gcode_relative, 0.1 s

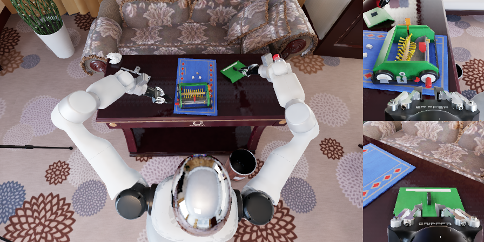R 805 -271 56, 59 46 -66, 62 -78 0, 26. L 552 137 59, 9 -74 -67, -99 -12 -1, 23. Camera -84 43 1054, 46 2 -89, 6 -100 1

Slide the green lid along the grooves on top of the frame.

T1 G91 G1 X-0.4 Y0.5 Z-0.1 A0.0 B0.0 C0.0 S26.3
T2 G91 G1 X0.0 Y0.0 Z0.0 A0.0 B0.0 C0.0 S23.6
